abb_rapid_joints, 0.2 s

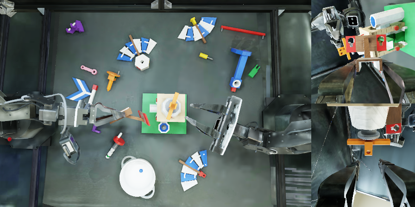R joints 15 -8 65 -139 64 -21, 25 -87 206, 35 94 0, -94 35 0, 27. L joints 11 -23 64 36 -26 70, 20 103 177, -8 -94 -34, 17 32 -93, 29. Camera 2 -4 694, 9 2 -100, 1 -100 -2
T_ROB_R: MoveAbsJ [14.9,-7.7,64.7,-138.9,64.2,-20.9], vmax, fine, tool0;
T_ROB_R: g_MoveTo 27.2;
T_ROB_L: MoveAbsJ [11.3,-23.2,64.5,36.1,-25.9,69.8], vmax, fine, tool0;
T_ROB_L: g_MoveTo 29.4;

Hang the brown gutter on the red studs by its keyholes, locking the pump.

T_ROB_R: g_MoveTo 27.5;
T_ROB_L: MoveAbsJ [11.8,-22.5,65.7,37.4,-25.6,79.9], vmax, fine, tool0;
T_ROB_L: g_MoveTo 0.0;
